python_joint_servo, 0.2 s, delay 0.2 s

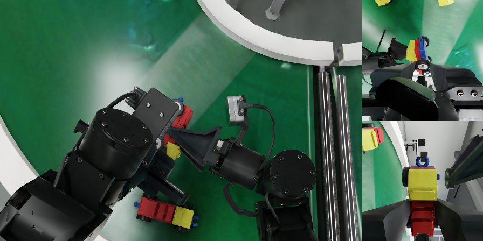R joints 20 132 73 57 -59 88, 453 63 136, 20 98 0, 0 0 100, 31. L joints -21 101 88 -44 1 -1, 422 85 181, 51 -21 -83, 36 93 -1, 27. Camera 328 19 750, 24 6 -97, 24 -97 0
right.servo_j([0.351, 2.300, 1.281, 1.001, -1.031, 1.535])
right.gripper.move(0.031)
left.servo_j([-0.372, 1.760, 1.542, -0.768, 0.024, -0.011])
left.gripper.move(0.027)

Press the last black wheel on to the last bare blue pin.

right.gripper.move(0.017)
left.servo_j([-0.371, 1.749, 1.497, -0.735, 0.026, -0.009])
left.gripper.move(0.014)
